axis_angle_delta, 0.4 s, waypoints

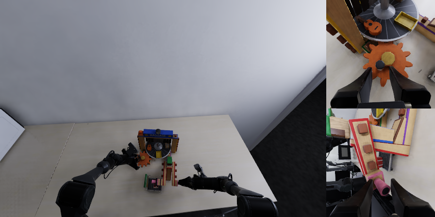R 191 -127 121, 16 87 -46, 7 -47 -88, 30. L 357 143 86, 40 -48 -78, -76 -65 1, 31. Camera -40 7 971, 69 -4 -72, -3 -100 2

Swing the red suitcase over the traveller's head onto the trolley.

right position: 0.3 0.0 -1.0; rotation: -0.23 -0.70 0.67 7.7; gripper: 3.1
left position: -2.8 -0.4 4.6; rotation: 0.19 -0.26 -0.95 9.2; gripper: 3.1
